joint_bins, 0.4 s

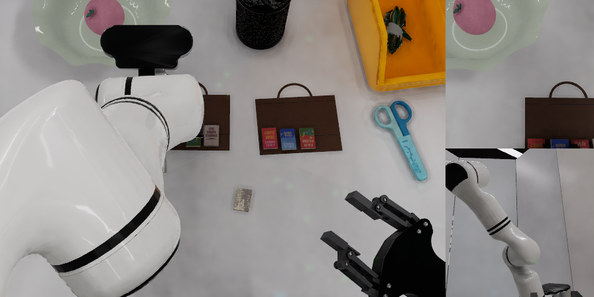R joints -19 109 -107 -54 -31 -92 37, 231 -123 256, 57 78 25, 81 -59 0, 42. L joints -112 -129 78 -49 120 20 -177, 432 58 24, 34 -1 -94, -4 -100 0, 20. Camera 99 0 785, 37 -1 -93, -3 -100 0

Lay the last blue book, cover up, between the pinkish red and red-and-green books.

128 128 128 128 128 128 128 173 128 128 127 128 130 128 127 64
